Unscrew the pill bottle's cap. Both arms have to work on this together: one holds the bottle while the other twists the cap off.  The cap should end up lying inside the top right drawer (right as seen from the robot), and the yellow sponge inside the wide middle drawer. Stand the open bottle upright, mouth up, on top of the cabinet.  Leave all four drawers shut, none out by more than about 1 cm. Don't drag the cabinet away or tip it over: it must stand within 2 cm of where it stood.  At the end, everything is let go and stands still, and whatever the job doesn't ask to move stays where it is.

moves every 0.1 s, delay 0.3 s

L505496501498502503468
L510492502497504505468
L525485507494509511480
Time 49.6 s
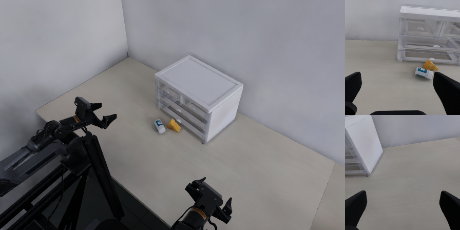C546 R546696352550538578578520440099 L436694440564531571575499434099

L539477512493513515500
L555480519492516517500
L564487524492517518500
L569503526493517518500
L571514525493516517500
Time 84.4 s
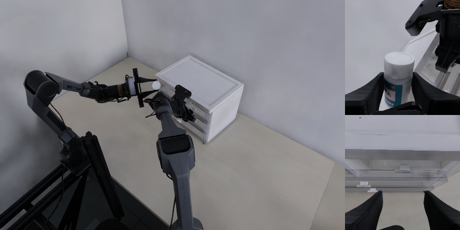C546 R525694440547576545570500428055 L490669456595500530518578440036

R504502503
R507503506
R513505511
R518506514
R519504514
R516502514
R511500511
R508499509
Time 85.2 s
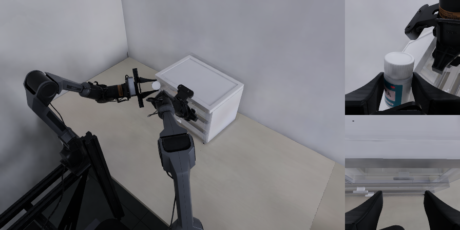C546 R528696442547576544569499427055 L490669456596500530518578440036

R505499506
R503499505
R502499504501498500460
R501499503501498500460
R501499503501498500473
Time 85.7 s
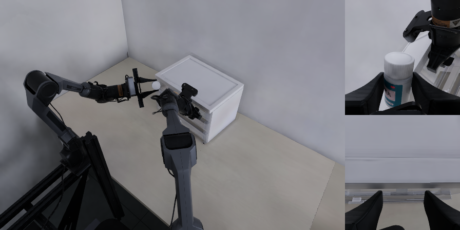C546 R531697445547576544569499427055 L490669456595500530519578440036

R502500502501499500486
R502499502501499500486
R502500502501499500486
R497500498
R493500493
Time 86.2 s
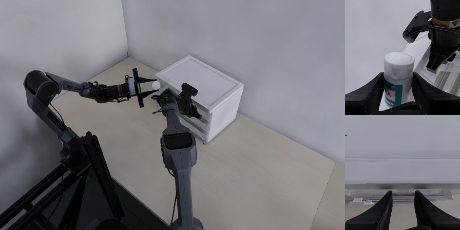C546 R531697445547576544569499428028 L490669456595500530519578440036

R481500482
R471501471
R463501463
R460501460
R460501460
R460501460
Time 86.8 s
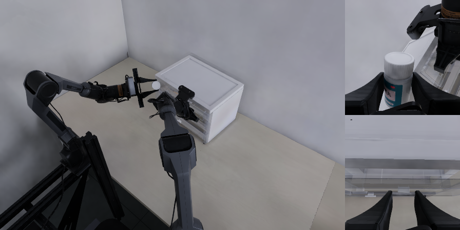C546 R527697440546576546570500429028 L490669456595500530519578440036

R468501468
R475500475
R485500485
R491500491
R494500494500501499528
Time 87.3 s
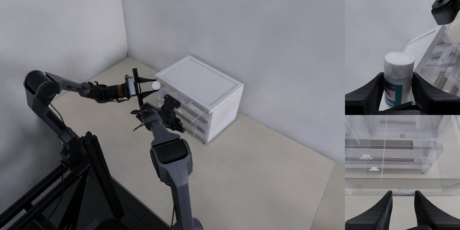C546 R513697427546576546570500429028 L490669456595500530519578440036

R495500495500501499528
R496499495499501499520
R500499496
R502499497
R503499498
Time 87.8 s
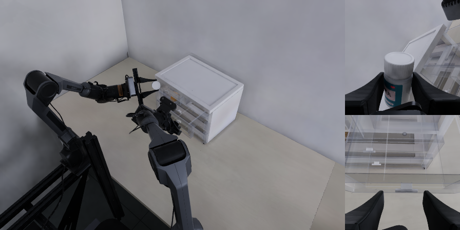C546 R509697425545576547571501429053 L490669456595500530519578440036

R502499499
hold
hold
hold
hold
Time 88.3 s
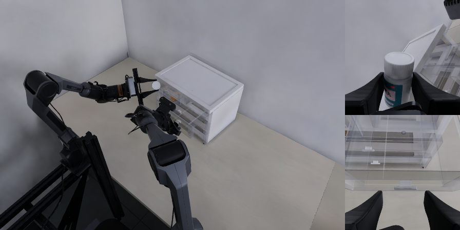C546 R509697424546576546570500429055 L490669456595500530519578440036

hold
R497494499502498501500
R495489497502496501500
R491478497506497509500
R488470499508499516500
R487462502511505525500
R487456507513509532500
R486451512515512536500
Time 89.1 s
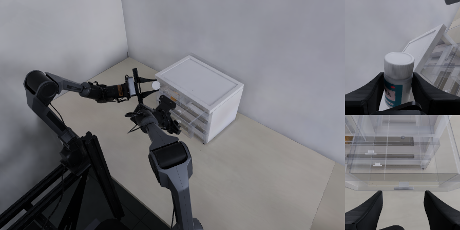C546 R509692423544576549570505429055 L490669456595500530519578440036

R483449516517512537500
R476452523517511538500
R470455529518511538500
R468456532517510538500
R468458534517510538500
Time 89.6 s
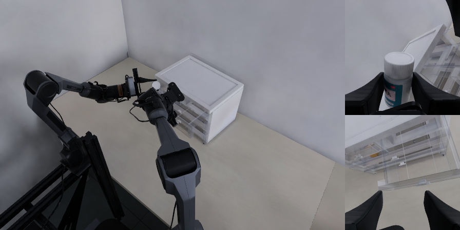C546 R504675426519579558549543425055 L490669456595500530519578440036

R475468528513507530500
R481476522510505523500
R489486514506503514500
R494493509504501508500
R497497506502500504500
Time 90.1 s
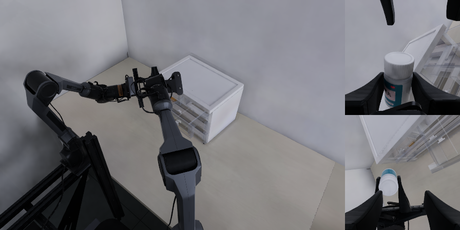C546 R493660437494568573511573433055 L490669456595500530519578440036

R498498506502500503500
R498498505
R499498505
R499498504
R499498503
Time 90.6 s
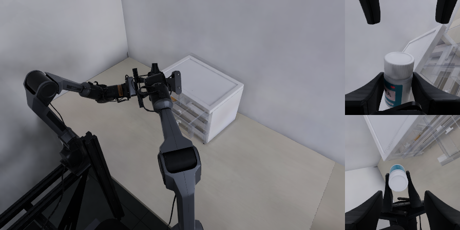C546 R491658439490566575504575434055 L490669456595500530519578440036

hold
hold
hold
hold
hold
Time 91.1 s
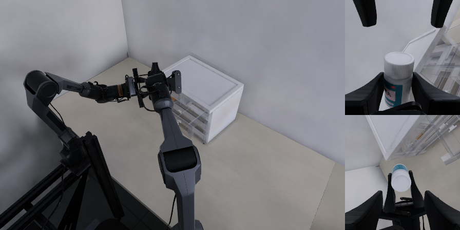C546 R490658440489564576502576435055 L490669456595500530519578440036

R500504506500500499495
R500509513500500499495
R500514520
R500517524
R499514520
R499510514
R499504507
R500500503
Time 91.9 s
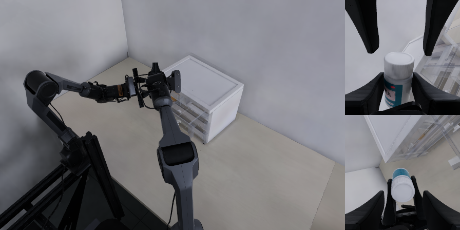C546 R490662446490565576502576435051 L490669456595500530519578440036

R500499501501500500464
R500499500501500500464
R500499500500500499478
R500499500500500499481
R500499500500500500481
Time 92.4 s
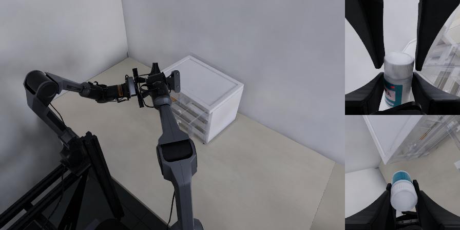C546 R490664449489564576502576435036 L490669456595500530519578440036

R500500499500500500481
R501500499501493492490
R500500499502487484490
R500500500504476470490
R501500499505468460490
R501500499505462453490
R501501499505460450490
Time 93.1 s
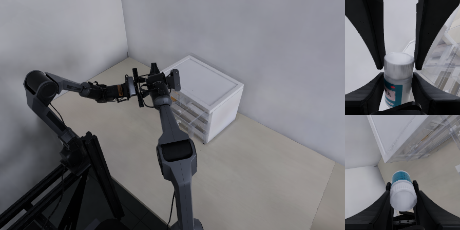C546 R490664449489564576518576438035 L490668457595500530519578440036

R501501498505460450490
R501500498505460450490
R501500497505461451490
R501499496505462452490
R501498495505462453490
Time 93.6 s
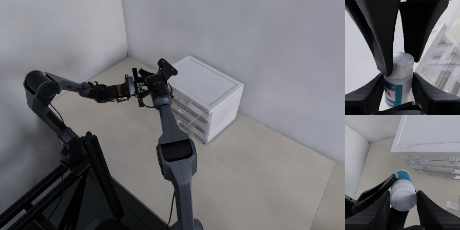C546 R490663450489566574580551467035 L490669457595500531519577440036

R501498495505462453490
R502497493504465456490 L501499498
R502496493504468460490 L501499499
R502493489502479473490 L501499499
R503490484501488485490
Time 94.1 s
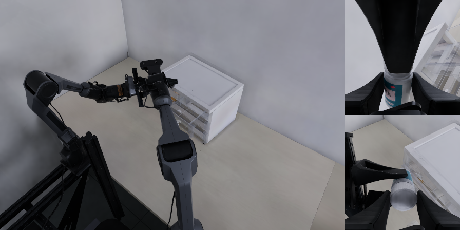C546 R489661450491567574598491520035 L489669457595500531519577439036

R503488482500496494490
R502488483
R501494487
R501500491 L500500502
R501503494 L500500502
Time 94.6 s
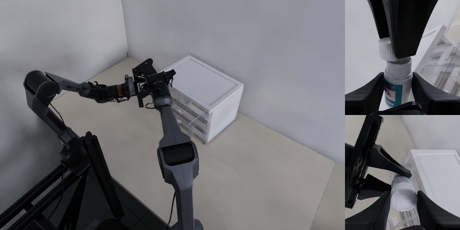C546 R489657447492567574583464542035 L490669456596500530519578440036

R500504495
R500503495
R500502496
R500501497
hold
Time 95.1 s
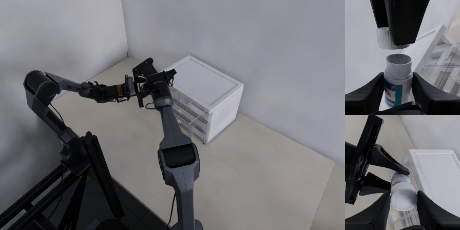C546 R489656445492567574583463542035 L490669456596500530519578440036

hold
hold
hold
R504500501499503502490 L503499509496496499490
R507500501497507504490 L506497517492494498490
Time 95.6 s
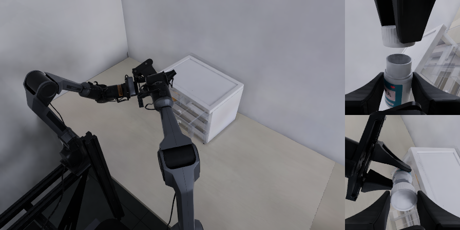C546 R489657444493568573583463542035 L490668456595500530519578440036

R516501501495516508490 L512494535483488496490
R523502501493523511490 L516492548475484494490
R530509502493530513490 L519493553469481491490
R535516501492534514490 L520496553466481490490
R538525501494537514490 L521501546464483489490
